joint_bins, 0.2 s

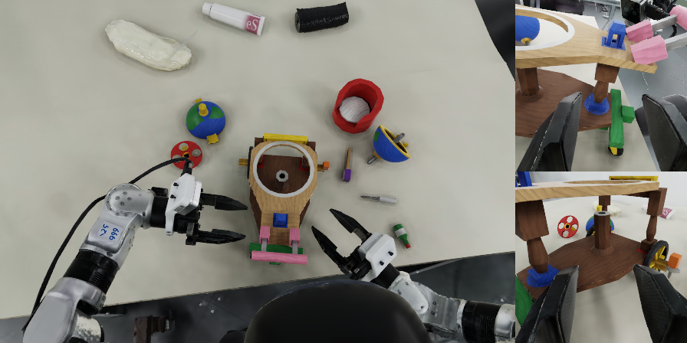R joints -21 -66 77 -14 33 -47 -26, 231 -82 78, 81 59 -1, 59 -81 -3, 40. L joints -51 61 -49 17 -63 -5 -77, 241 60 118, -20 -97 -14, -97 17 19, 44. Camera 94 49 686, 37 -5 -93, -13 -99 0

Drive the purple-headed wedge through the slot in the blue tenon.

135 134 124 111 122 152 93 121 134 100 131 153 132 95 121 144
